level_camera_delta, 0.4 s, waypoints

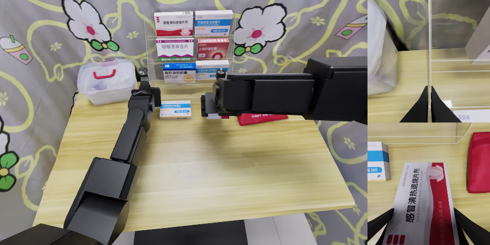R 114 471 320, 2 96 27, 100 -2 0, 75. L -139 513 447, -2 57 82, 100 1 2, 3. Base. Camera 577, -1 86 51, 100 1 0

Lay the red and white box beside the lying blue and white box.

R495524498550497502496 L500500500500500500497 B500500500
